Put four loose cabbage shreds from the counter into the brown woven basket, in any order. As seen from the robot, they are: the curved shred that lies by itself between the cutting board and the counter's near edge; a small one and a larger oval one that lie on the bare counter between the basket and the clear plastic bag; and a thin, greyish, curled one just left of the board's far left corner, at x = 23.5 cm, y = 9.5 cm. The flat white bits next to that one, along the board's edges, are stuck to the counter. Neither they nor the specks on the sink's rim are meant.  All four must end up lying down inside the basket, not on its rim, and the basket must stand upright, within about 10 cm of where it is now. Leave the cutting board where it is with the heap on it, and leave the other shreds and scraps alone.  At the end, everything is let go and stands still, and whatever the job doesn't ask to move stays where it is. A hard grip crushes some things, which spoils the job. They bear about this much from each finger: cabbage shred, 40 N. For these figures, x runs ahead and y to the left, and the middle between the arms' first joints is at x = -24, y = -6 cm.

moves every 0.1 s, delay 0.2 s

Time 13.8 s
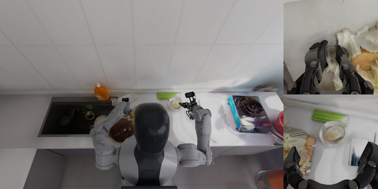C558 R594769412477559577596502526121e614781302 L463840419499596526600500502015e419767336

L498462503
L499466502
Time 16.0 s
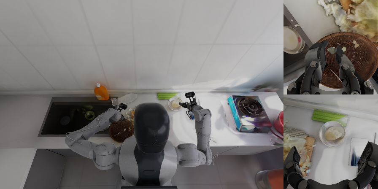C558 R594769412477559577596502526121e614781302 L455813382517594528585500447015e385744312

L492550469499511500500
L496548481498504500500
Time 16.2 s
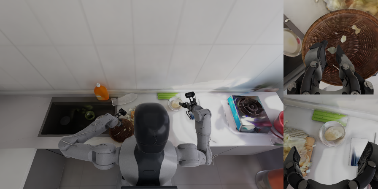C558 R594769412477559577596502526121e614781302 L453821374522594528576502435015e382740305

L499536492
L500527493
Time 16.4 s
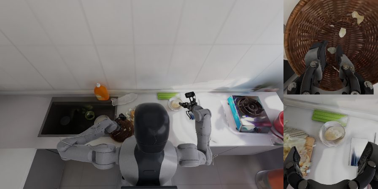C558 R594769412477559577596502526121e614781302 L452830371522594527574502433015e382741303

L501514497499500500514e503511497
L501506498499500500512e502507497
